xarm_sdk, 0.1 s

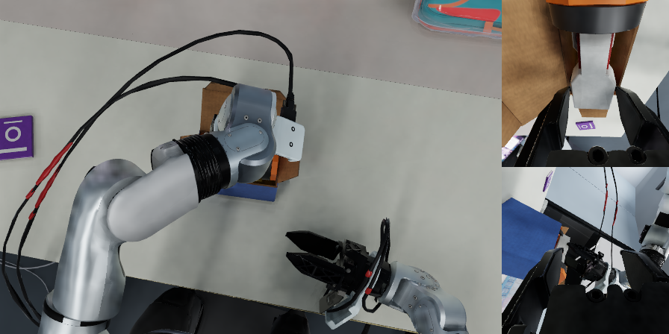R 210 -60 131, 7 99 10, -53 -5 85, 58. L 314 69 147, 0 20 -98, -99 -15 -3, 42. Camera 115 -26 899, 24 7 -97, 28 -96 0
right.set_servo_cartesian([210.3, -60.0, 131.2, 83.2, 31.5, 172.5])
right.set_gripper_position(604)
left.set_servo_cartesian([313.7, 69.4, 147.5, -178.4, 11.4, -81.2])
left.set_gripper_position(438)

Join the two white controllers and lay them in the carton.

right.set_servo_cartesian([210.3, -60.0, 131.2, 83.1, 31.5, 172.4])
right.set_gripper_position(602)
left.set_servo_cartesian([311.8, 66.4, 144.3, -178.6, 10.9, -81.3])
left.set_gripper_position(295)
